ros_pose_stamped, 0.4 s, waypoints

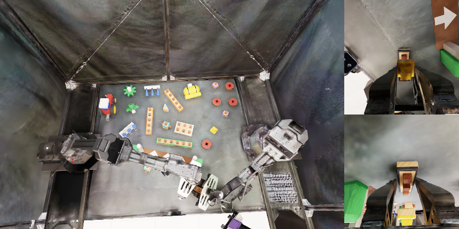R -203 -99 18, 25 42 -87, -86 51 0, 31. L -182 -68 74, 0 1 -100, 87 -49 0, 30. Camera -276 10 1033, 42 -2 -91, -5 -100 0
right_pose: {position: {x: -0.2029, y: -0.0986, z: 0.0176}, orientation: {x: -0.478, y: 0.841, z: 0.128, w: 0.220}}
right_gripper: {position: 0.0309}
left_pose: {position: {x: -0.1823, y: -0.0677, z: 0.0739}, orientation: {x: -0.863, y: -0.505, z: -0.003, w: 0.002}}
left_gripper: {position: 0.0303}

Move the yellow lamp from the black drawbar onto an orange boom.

right_pose: {position: {x: -0.2033, y: -0.0982, z: 0.0181}, orientation: {x: -0.479, y: 0.840, z: 0.128, w: 0.220}}
right_gripper: {position: 0.0475}
left_pose: {position: {x: -0.1663, y: -0.0602, z: 0.0748}, orientation: {x: -0.881, y: -0.473, z: -0.004, w: 0.005}}
left_gripper: {position: 0.0000}
